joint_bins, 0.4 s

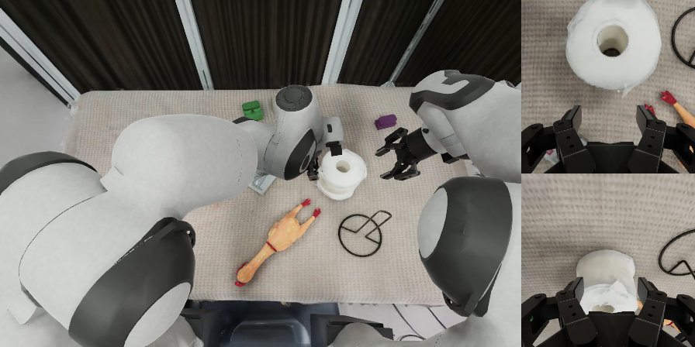R joints 13 16 -32 -128 40 121 -6, 484 -323 130, -5 47 -88, -100 -8 2, 63. L joints -24 20 -12 -123 -12 153 14, 482 -125 124, 4 -24 -97, -99 -11 -2, 63. Camera 118 -14 888, 40 4 -92, 4 -100 -3

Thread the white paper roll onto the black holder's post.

126 128 129 128 128 127 128 189 126 128 130 129 127 126 130 188
